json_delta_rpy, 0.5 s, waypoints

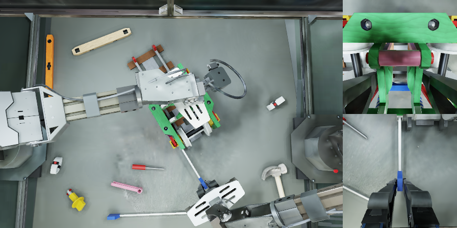R -108 -101 53, 21 12 -97, 52 -85 1, 9. L 112 -32 103, 0 0 -100, -85 -53 0, 53. Camera -4 0 845, 13 -1 -99, 1 -100 1

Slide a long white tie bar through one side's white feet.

{"right": {"position": {"x": 3.6, "y": 2.6, "z": 0.2}, "rotation": {"roll": 0.3, "pitch": -0.5, "yaw": 0.2}, "grip": 0.00}, "left": {"position": {"x": 0.1, "y": 0.1, "z": -0.1}, "grip": 0.69}}
